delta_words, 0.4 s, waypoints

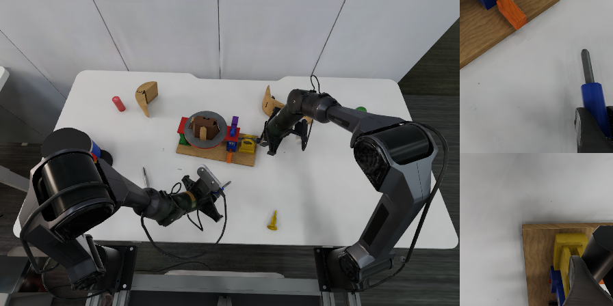R 128 671 379, -29 96 5, -18 -1 -98, 20. L -35 716 209, 48 78 40, 66 -1 -75, 15. Camera 765, 2 90 44, 100 -2 0

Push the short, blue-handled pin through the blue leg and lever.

R right 0 tipaway 0 close 20 L right 15 up 24 away 27 ccw 20 tipright 5 close 15
